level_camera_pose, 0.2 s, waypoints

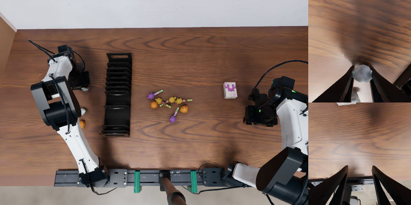R 384 778 198, 0 100 0, 99 0 -11, 50. L -349 878 395, 0 100 0, 98 0 19, 29. Camera 899, -1 94 34, 100 1 0
R596694299500600500599500489050 L413720349500600500598500519029

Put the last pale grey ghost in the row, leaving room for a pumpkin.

L413720349500600499598500518050
